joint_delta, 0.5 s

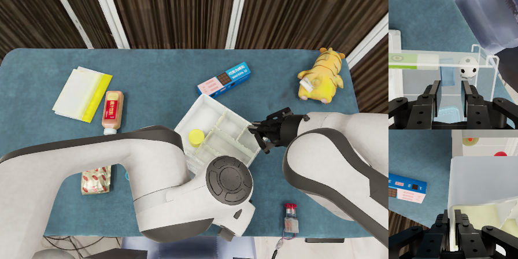R joints 45 -33 -43 -162 27 158 56, 432 -153 242, 34 54 -77, -85 53 1, 5. L joints 84 26 -133 -154 25 125 5, 233 -20 174, -6 12 -99, -87 48 11, 22. Camera 192 -17 845, 35 3 -94, 7 -100 -1

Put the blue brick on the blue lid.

R496501502497501510504495 L497467503494506532482500
